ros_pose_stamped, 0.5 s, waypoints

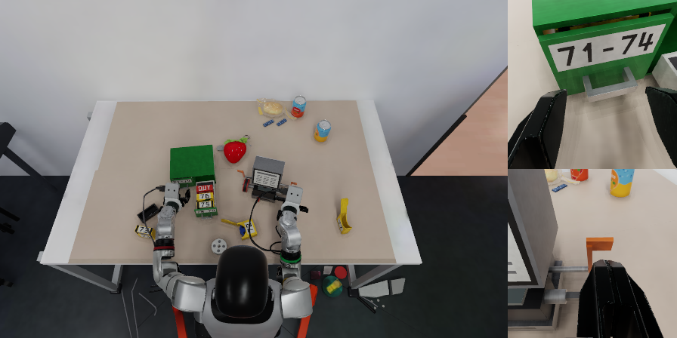R 392 -156 123, 93 -18 -33, -20 -98 0, 0. L 410 275 38, 89 -5 -46, -5 -100 0, 58. Camera -108 -15 1107, 51 1 -86, 5 -100 2
right_pose: {position: {x: 0.3922, y: -0.1556, z: 0.1227}, orientation: {x: 0.811, y: -0.080, z: 0.576, w: 0.057}}
right_gripper: {position: 0.0000}
left_pose: {position: {x: 0.4104, y: 0.2753, z: 0.0380}, orientation: {x: 0.853, y: -0.024, z: 0.521, w: 0.013}}
left_gripper: {position: 0.0582}

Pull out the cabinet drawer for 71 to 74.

right_pose: {position: {x: 0.3923, y: -0.1558, z: 0.1230}, orientation: {x: 0.811, y: -0.080, z: 0.577, w: 0.057}}
right_gripper: {position: 0.0002}
left_pose: {position: {x: 0.4176, y: 0.2717, z: 0.0336}, orientation: {x: 0.853, y: -0.028, z: 0.520, w: 0.019}}
left_gripper: {position: 0.0535}
